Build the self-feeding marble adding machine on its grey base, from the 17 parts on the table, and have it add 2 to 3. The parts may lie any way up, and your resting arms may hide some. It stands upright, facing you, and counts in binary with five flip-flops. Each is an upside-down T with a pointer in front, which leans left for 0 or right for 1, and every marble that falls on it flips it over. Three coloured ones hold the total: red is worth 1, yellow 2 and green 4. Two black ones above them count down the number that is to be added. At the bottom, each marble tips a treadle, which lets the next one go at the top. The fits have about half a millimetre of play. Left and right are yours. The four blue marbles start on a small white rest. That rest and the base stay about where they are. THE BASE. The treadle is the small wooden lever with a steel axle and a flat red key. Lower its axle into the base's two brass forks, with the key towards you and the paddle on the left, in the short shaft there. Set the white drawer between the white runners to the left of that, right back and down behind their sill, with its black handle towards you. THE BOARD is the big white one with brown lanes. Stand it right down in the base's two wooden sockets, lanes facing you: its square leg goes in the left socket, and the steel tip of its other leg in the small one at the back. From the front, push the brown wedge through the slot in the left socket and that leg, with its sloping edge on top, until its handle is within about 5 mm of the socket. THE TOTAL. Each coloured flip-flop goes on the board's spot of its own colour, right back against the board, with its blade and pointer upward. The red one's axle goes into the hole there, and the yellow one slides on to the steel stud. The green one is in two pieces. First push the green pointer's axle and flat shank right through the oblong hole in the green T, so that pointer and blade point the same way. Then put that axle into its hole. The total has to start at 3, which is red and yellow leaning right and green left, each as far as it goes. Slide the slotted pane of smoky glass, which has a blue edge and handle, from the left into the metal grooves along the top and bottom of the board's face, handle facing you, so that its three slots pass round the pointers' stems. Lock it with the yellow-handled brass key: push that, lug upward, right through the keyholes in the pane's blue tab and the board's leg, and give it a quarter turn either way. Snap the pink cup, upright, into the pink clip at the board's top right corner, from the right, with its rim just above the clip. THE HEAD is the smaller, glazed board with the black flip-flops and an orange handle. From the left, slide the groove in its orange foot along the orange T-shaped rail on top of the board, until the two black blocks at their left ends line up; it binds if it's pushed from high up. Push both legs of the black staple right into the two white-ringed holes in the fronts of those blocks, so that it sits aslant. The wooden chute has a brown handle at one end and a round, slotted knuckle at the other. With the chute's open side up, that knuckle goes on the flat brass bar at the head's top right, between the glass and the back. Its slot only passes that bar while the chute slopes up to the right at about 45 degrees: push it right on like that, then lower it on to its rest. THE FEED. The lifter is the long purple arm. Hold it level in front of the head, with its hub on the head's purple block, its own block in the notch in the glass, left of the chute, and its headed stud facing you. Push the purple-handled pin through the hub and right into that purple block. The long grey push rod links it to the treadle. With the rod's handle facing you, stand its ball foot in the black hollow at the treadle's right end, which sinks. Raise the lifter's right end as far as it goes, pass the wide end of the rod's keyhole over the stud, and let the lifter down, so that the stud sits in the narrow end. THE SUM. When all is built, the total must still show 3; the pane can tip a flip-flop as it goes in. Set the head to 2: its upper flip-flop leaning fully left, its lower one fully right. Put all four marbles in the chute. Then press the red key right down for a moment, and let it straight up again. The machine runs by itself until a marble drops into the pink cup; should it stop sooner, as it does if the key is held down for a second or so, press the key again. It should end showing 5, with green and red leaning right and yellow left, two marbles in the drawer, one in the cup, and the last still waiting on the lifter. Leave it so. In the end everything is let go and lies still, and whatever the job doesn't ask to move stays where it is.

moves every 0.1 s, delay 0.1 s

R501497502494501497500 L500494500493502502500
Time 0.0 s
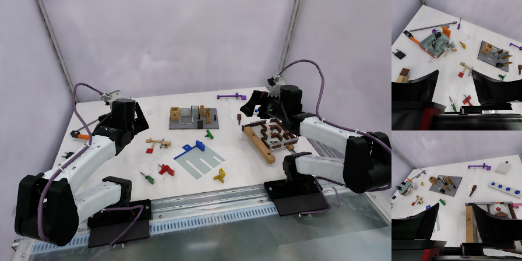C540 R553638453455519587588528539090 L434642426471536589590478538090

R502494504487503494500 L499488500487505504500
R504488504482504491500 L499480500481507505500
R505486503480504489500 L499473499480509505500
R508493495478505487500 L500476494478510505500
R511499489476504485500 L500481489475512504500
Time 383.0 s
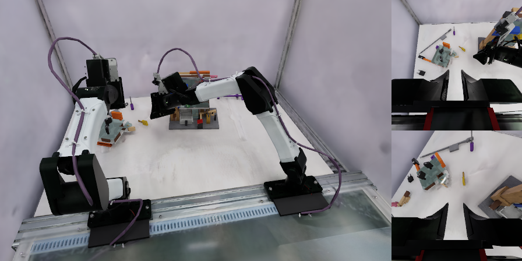C540 R451655461429554545565528570039 L427619431488544589599498514030

R506522481471508491500
R503536483471508489500
R506546483472508487500
R509546484475507487500
R511538485479507488500
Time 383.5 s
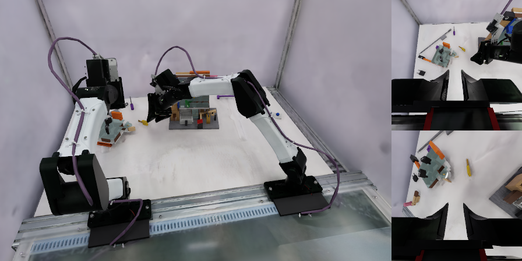C540 R448662457435569532572543554039 L427619431488544589599498514030

R510527488483506490500
R508519490486506492500
R508517491488505493500
R509518491489504493500
R509517492490503493500
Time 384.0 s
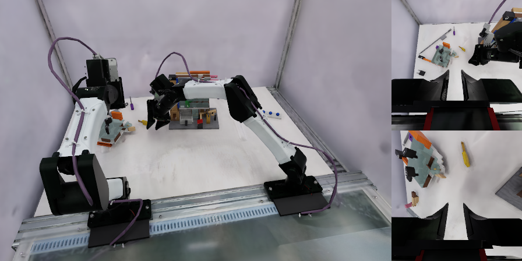C540 R447667456440576526577545546039 L427619431488544589599498514030

R507516491491504493500
R506514491491504494500
R507513491492504494500
R508511492493503494500
R509510492494502494500
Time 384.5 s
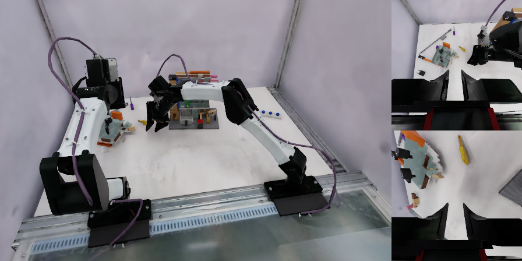C540 R446669456442578523579546540039 L427619431488544589599498514030

R509509493495501495500
R510509493496501495500
R510509493496501495500
R509508494496501495500
R507507495497501496500
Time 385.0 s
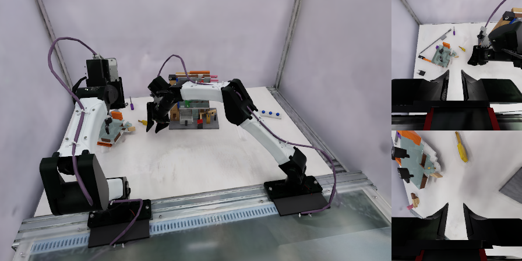C540 R447670455444580522580546538039 L427619431488544589599498514030

R505505497
R502503499
hold
hold
hold
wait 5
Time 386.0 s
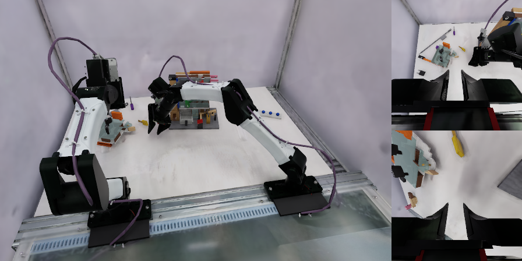C540 R449671454447582520582544537039 L427619431488544589599498514030

hold
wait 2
R495498509508497503500
R491496517514495504500
R486488524521493507500
R480473530526492511500
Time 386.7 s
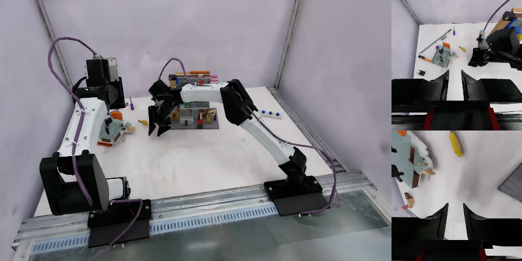C540 R448674455446581523580543541039 L427619431488544589599498514030

R477470533529491512500
R477466533530491512500
R476460534532491512500
R477458534533492512500
R479457533533493512500
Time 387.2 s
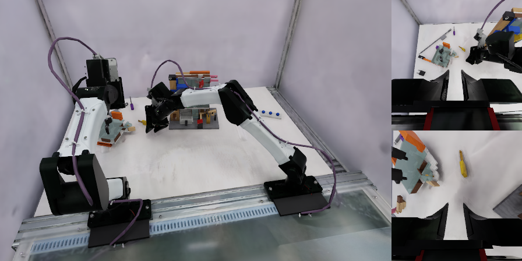C540 R443675462437570534573537558039 L427619431488544589599498514030

R481455532532494512500
R482451530532495512500
R482447530532496512500
R485456527530497510500
R487465523526498508500
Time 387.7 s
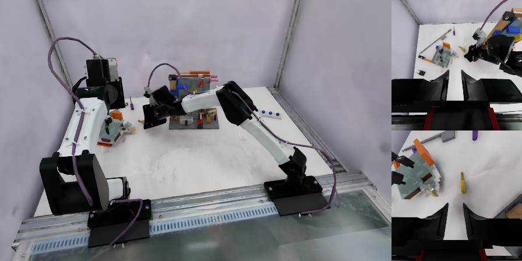C540 R440674470430554546565523572039 L427619431488544589599498514030

R490474519522499507500
R492480516518499505500
R492484515518499505500
R493488514518500505500
R494492514518500505500
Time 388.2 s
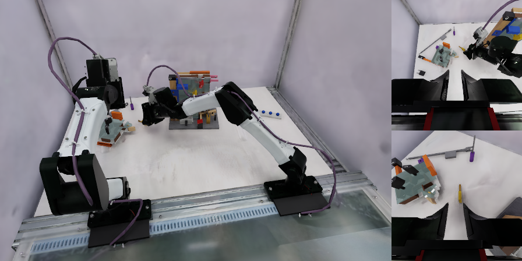C540 R437670475426539554562511578039 L427619431488544589599498514030

R495494511514500504500
R495488511515500505500
R494480512517500507500
R495479511515501506500
R495481509511501505500
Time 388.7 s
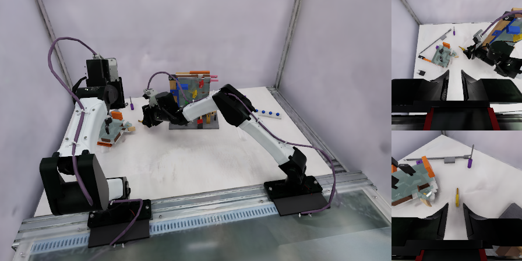C540 R437672477424531557561503579039 L427619431488544589599498514030

R496484507508501504500
R497487505506501503500
R498489504505501503500
R498491504504501502500
R499493503503501502500
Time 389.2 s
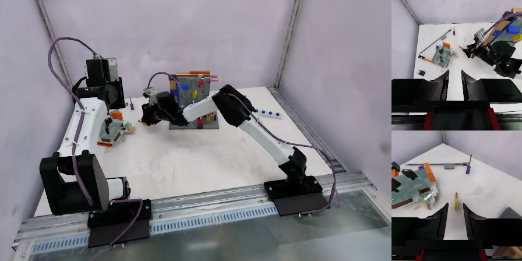C540 R436669478423525559561501579039 L427619431488544589599498514030

R499495502
R499497501
hold
hold
hold
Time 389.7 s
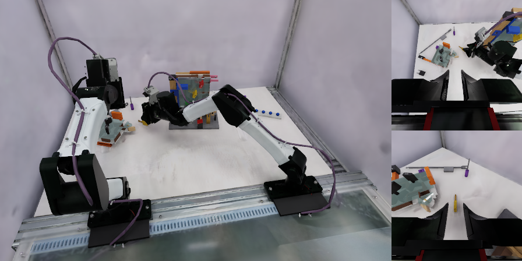C540 R436668479423523560562499579039 L427619431488544589599498514030

hold
R498508500499500499500
R496514501
R495516501
R495513501
R494505502
R493497502
